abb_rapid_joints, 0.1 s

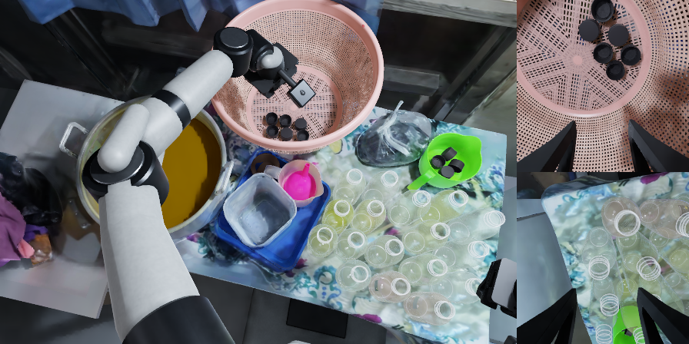R joints -95 100 -100 -133 -27 -49 -62, 179 -227 274, -7 4 -100, 24 97 2, 48. L joints -66 37 -67 -67 -17 -13 -67, 547 215 188, 9 -1 -100, -82 56 -8, 43. Camera 122 84 919, 28 16 -95, 21 -97 -10
T_ROB_R: MoveAbsJ [-95.2,100.0,-99.7,-133.2,-27.1,-48.7,-62.1], vmax, fine, tool0;
T_ROB_R: g_MoveTo 48.2;
T_ROB_L: MoveAbsJ [-66.4,37.0,-66.5,-66.6,-17.1,-13.4,-66.6], vmax, fine, tool0;
T_ROB_L: g_MoveTo 42.7;

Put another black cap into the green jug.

T_ROB_R: g_MoveTo 49.4;
T_ROB_L: MoveAbsJ [-61.2,32.5,-65.2,-59.7,-24.4,-17.6,-62.8], vmax, fine, tool0;
T_ROB_L: g_MoveTo 44.4;
